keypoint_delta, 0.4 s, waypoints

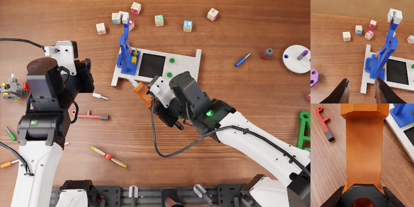R -5 757 232, -61 73 31, 56 12 82, 38. L -199 630 309, 14 53 84, 99 -16 -6, 29. Camera 886, -1 95 30, 100 1 0

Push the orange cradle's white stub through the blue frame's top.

R537485538467401572458419537 L575495512589468457589490495
